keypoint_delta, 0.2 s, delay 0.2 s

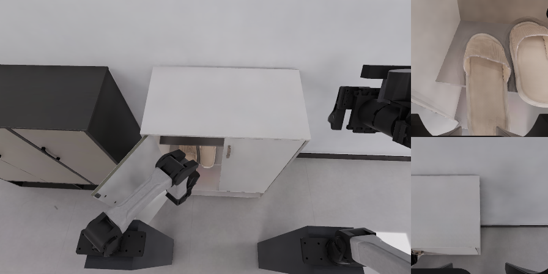R 354 525 318, 3 68 74, 100 0 -4, 73. L -115 1169 382, -8 61 79, 100 0 10, 48. Camera 736, -1 89 46, 100 1 0

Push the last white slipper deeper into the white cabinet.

R500500500496500500505500500 L523515466496515490487513484
